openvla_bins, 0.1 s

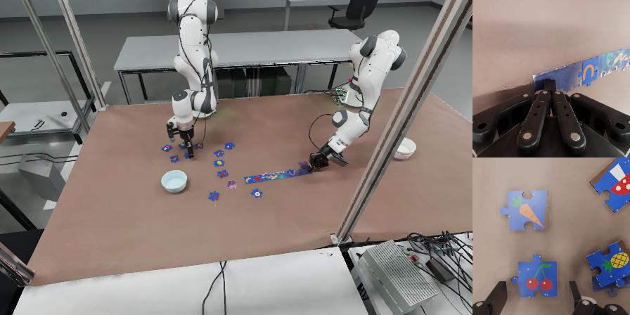R -253 -30 1452, 0 73 69, -30 -66 69, 70. L 376 59 1363, -56 66 50, -82 -34 -47, 0. Camera 987, 0 -73 -68

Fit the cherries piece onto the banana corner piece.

128 128 128 128 128 128 202 128 128 128 128 128 128 0
